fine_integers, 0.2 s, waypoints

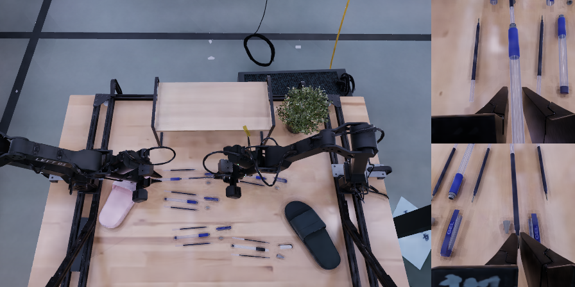R 21 7 44, -3 71 -71, 100 4 0, 1. L 10 209 52, 3 -69 -73, -100 -4 0, 9. Camera -300 20 1051, 41 -1 -91, 0 -100 1
2087,714,4440,-17161,-17925,-7172,88,1047,20898,5160,18223,-17417,7261,923

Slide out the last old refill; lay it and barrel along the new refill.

1945,98,4363,-17151,-17971,-7140,0,1241,21547,4960,18354,-17403,7195,0
